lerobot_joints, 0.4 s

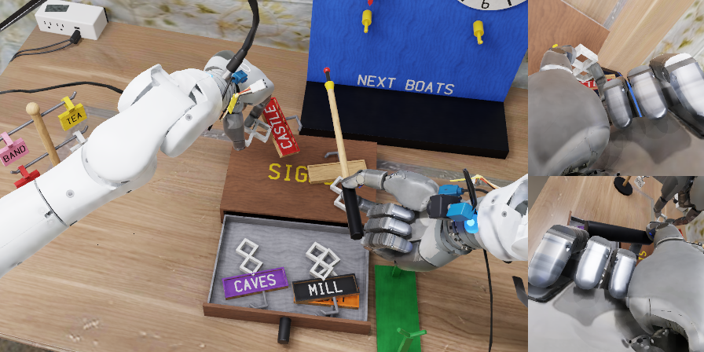R joints 4 -69 -69 -123 149 -27 -49, 506 -30 253, 26 96 -8, 6 7 100, 12, tips -39 -149 230, -39 -171 232, -15 -140 134, 6 -140 130, 26 -146 123. L joints 19 41 43 -107 61 13 -51, 636 138 174, 10 20 -98, 99 -10 8, 24, tips -40 154 224, -41 189 225, -16 156 126, 5 157 121, 24 162 112. Camera 36 -18 883, 59 12 -80, 20 -98 0
{"right_j1.pos": 4.5, "right_j2.pos": -69.2, "right_j3.pos": -69.2, "right_j4.pos": -122.7, "right_j5.pos": 148.6, "right_j6.pos": -26.5, "right_j7.pos": -48.8, "right_grip.pos": 13, "right_thumb_x.pos": -38.7, "right_thumb_y.pos": -149.1, "right_thumb_z.pos": 230.3, "right_index_x.pos": -38.9, "right_index_y.pos": -170.9, "right_index_z.pos": 231.7, "right_middle_x.pos": -14.9, "right_middle_y.pos": -139.9, "right_middle_z.pos": 133.9, "right_ring_x.pos": 6.0, "right_ring_y.pos": -140.3, "right_ring_z.pos": 130.1, "right_little_x.pos": 25.6, "right_little_y.pos": -145.5, "right_little_z.pos": 122.6, "left_j1.pos": 18.9, "left_j2.pos": 40.5, "left_j3.pos": 43.2, "left_j4.pos": -106.8, "left_j5.pos": 60.7, "left_j6.pos": 13.1, "left_j7.pos": -51.1, "left_grip.pos": 25, "left_thumb_x.pos": -40.2, "left_thumb_y.pos": 154.0, "left_thumb_z.pos": 223.7, "left_index_x.pos": -41.0, "left_index_y.pos": 188.8, "left_index_z.pos": 225.2, "left_middle_x.pos": -16.0, "left_middle_y.pos": 156.0, "left_middle_z.pos": 126.1, "left_ring_x.pos": 4.9, "left_ring_y.pos": 156.7, "left_ring_z.pos": 121.3, "left_little_x.pos": 23.9, "left_little_y.pos": 162.1, "left_little_z.pos": 112.1}

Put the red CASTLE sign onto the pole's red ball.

{"right_j1.pos": 4.5, "right_j2.pos": -69.2, "right_j3.pos": -69.2, "right_j4.pos": -122.7, "right_j5.pos": 148.6, "right_j6.pos": -26.5, "right_j7.pos": -48.8, "right_grip.pos": 0, "right_thumb_x.pos": -39.1, "right_thumb_y.pos": -148.3, "right_thumb_z.pos": 230.7, "right_index_x.pos": -38.7, "right_index_y.pos": -170.5, "right_index_z.pos": 231.6, "right_middle_x.pos": -14.9, "right_middle_y.pos": -140.0, "right_middle_z.pos": 133.9, "right_ring_x.pos": 6.0, "right_ring_y.pos": -140.2, "right_ring_z.pos": 130.2, "right_little_x.pos": 25.6, "right_little_y.pos": -145.5, "right_little_z.pos": 122.6, "left_j1.pos": 7.1, "left_j2.pos": 42.0, "left_j3.pos": 47.5, "left_j4.pos": -101.9, "left_j5.pos": 60.2, "left_j6.pos": -4.8, "left_j7.pos": -51.9, "left_grip.pos": 12, "left_thumb_x.pos": -40.2, "left_thumb_y.pos": 154.0, "left_thumb_z.pos": 223.7, "left_index_x.pos": -41.1, "left_index_y.pos": 189.2, "left_index_z.pos": 225.3, "left_middle_x.pos": -16.0, "left_middle_y.pos": 156.0, "left_middle_z.pos": 126.1, "left_ring_x.pos": 4.9, "left_ring_y.pos": 156.7, "left_ring_z.pos": 121.3, "left_little_x.pos": 23.9, "left_little_y.pos": 162.1, "left_little_z.pos": 112.1}
